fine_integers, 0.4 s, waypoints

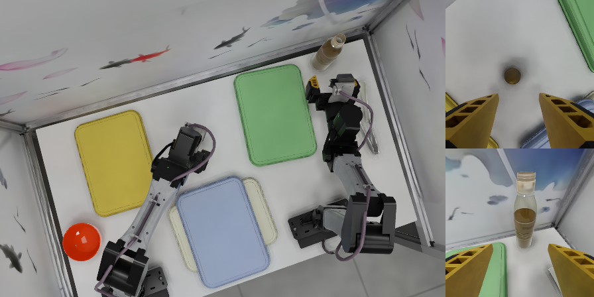R 388 -452 146, 90 -29 -32, -31 -95 -1, 83. L 334 -6 67, 22 -25 -94, -64 -77 5, 59. Camera 230 -65 1212, 7 -3 -100, -34 -94 0
38756,-45240,14582,23928,-3852,17149,8324,33410,-575,6676,27770,-9862,4376,5943

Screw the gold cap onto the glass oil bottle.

40055,-46314,12005,22955,-4259,17648,8434,35604,-912,5481,27707,-10589,5068,5830
